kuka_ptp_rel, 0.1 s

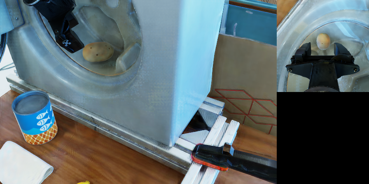R joints 33 7 18 -27 47 91, 334 139 180, 50 -10 -86, 61 75 26, 49. Camera 27 -212 421, 63 44 -64, 55 -83 -3

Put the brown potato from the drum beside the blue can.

PTP_REL {A1 -0.70, A2 1.35, A3 -0.36, A4 -0.23, A5 -1.32, A6 -0.10}
